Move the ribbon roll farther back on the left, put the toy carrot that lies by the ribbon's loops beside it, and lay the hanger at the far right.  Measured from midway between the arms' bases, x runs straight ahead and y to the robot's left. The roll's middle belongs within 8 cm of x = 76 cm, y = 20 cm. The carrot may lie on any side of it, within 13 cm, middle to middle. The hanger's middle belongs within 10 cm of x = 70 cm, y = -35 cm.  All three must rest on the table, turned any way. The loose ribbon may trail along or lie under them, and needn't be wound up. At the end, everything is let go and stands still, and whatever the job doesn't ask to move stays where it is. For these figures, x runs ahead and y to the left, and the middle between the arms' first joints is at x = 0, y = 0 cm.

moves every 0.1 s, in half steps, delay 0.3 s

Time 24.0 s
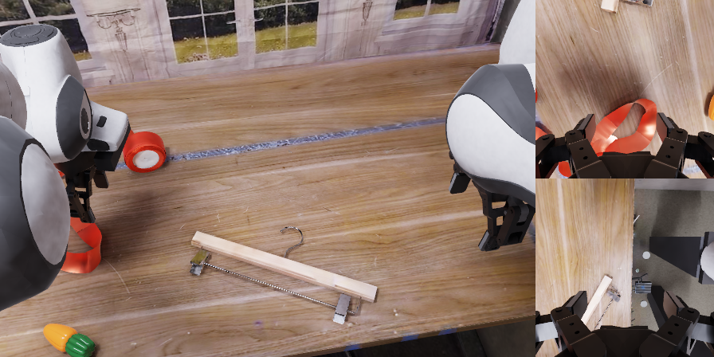C551 R565641347500600497517497402085e583555232 L425683384500600497488497401068e444558287

L489500407509522497500
L490498423509518497500
L490500421509514497500
L489502419509514497500
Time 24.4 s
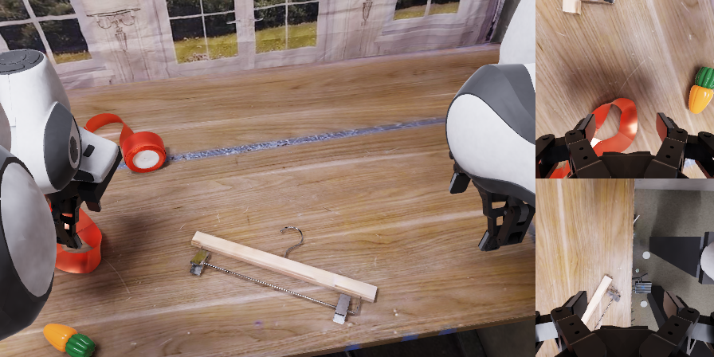C551 R565641347500600497517497402085e583555232 L422684370499600496476496403068e445553279

L488506411509514497500
L489502427509510497500
L488504425508510499500
L487504429508510499500
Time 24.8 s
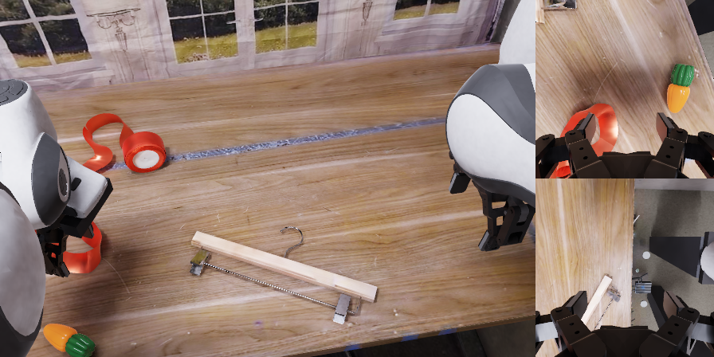C551 R565641347500600497517497402085e583555232 L421686360500600496469497405068e446551273

L487506431508510499500
L486504437508510499500
L488502451508508499500
L490498462508506499500
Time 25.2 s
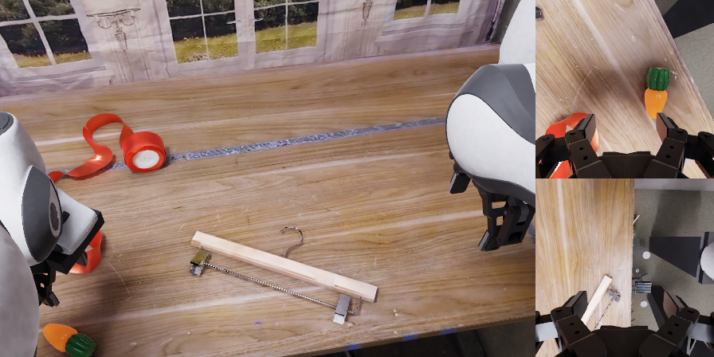C551 R565641347500600497517497402085e583555232 L419688349500600496463496407068e447549267

L491498470508504499500
L492496474509504497500
L491496478509502497500
L491496480508502499500
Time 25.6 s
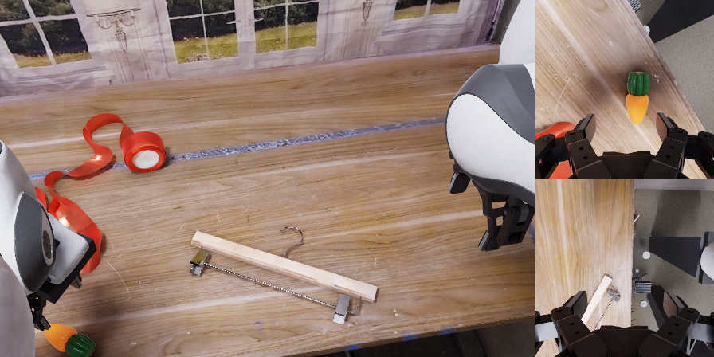C551 R565641347500600497517497402085e583555232 L418690341499600496459496409068e448548263

L491496482508502499500
L493498483508502499500
L492496487508502499500
L493496493508500499500
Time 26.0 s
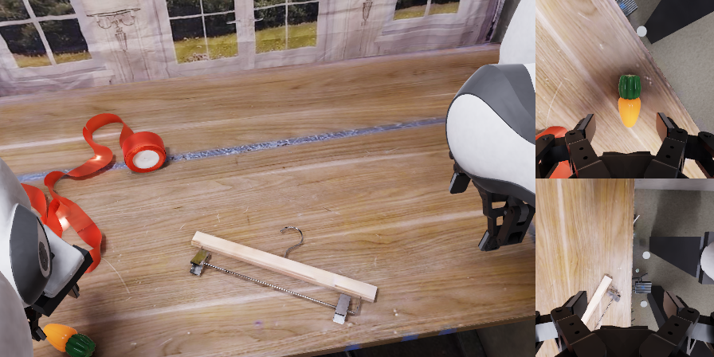C551 R565641347500600497517497402085e583555232 L418690338500600496457497410068e449547262

L492494497508500499500
L494492501508498499500
L494492501508498499500
L494492501508498499500
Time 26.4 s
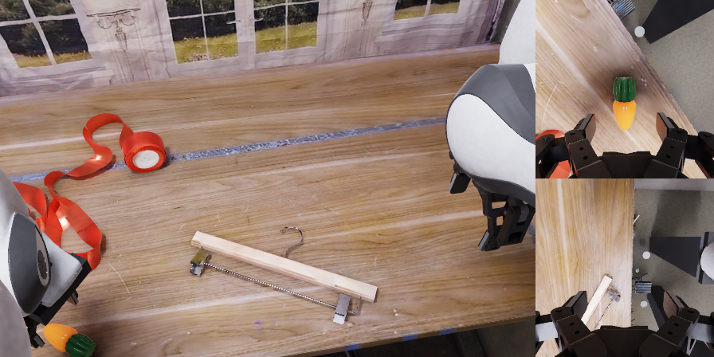C551 R565641347500600497517497402085e583555232 L417691335500600496455497411068e449547261

L496494499506500499500
L498496500
hold
L504498503
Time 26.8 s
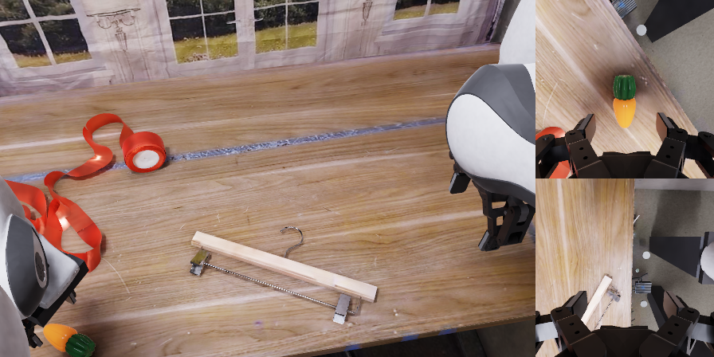C551 R565641347500600497517497402085e583555232 L416690336500600498456499410068e449547260

L506500503
L504502503
hold
hold
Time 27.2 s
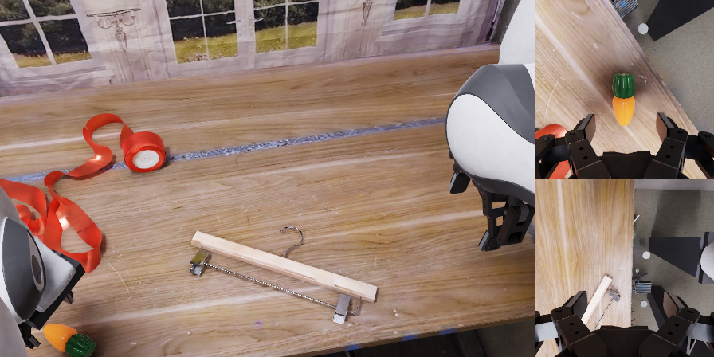C551 R565641347500600497517497402085e583555232 L416690335500600500456500410068e450547259

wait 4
L497522504
L497544504500502500500
L495568505
L495582503498504500500
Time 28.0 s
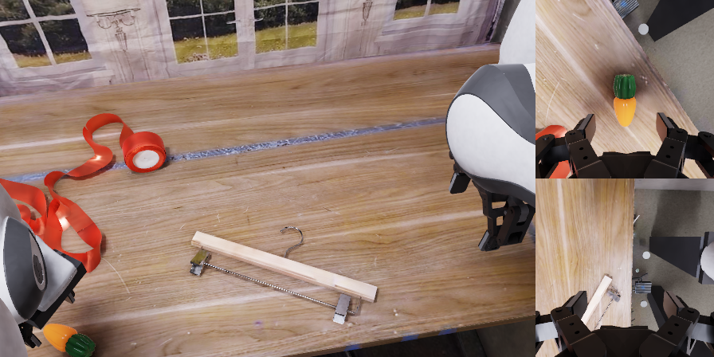C551 R565641347500600497517497402085e583555232 L416690335500600500455500410068e449547259

L495582503
L495574505
L494558509
L494546511
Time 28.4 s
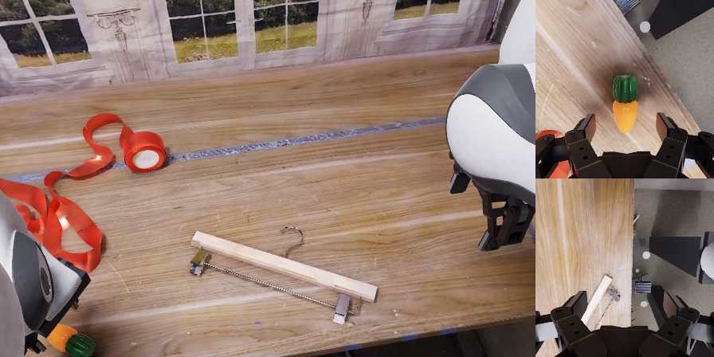C551 R565641347500600497517497402085e583555232 L416698335500600501455501411068e446549266

L492538513
L492532515
L492530513
L494530513
